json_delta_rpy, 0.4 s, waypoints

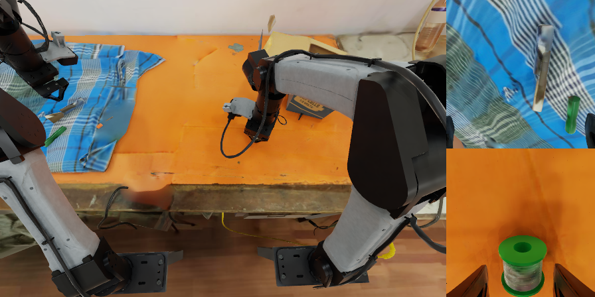R 345 -117 36, 1 1 -100, 91 -42 0, 49. L 461 464 124, 9 31 -95, -63 -72 -30, 98. Camera 57 3 567, 41 -3 -91, -4 -100 2

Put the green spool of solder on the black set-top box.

{"right": {"position": {"x": 2.2, "y": 0.6, "z": -13.8}, "rotation": {"roll": -0.5, "pitch": 0.5, "yaw": -0.4}}, "left": {"position": {"x": -0.2, "y": 0.0, "z": 0.1}, "rotation": {"roll": 0.0, "pitch": 0.1, "yaw": 0.0}}}
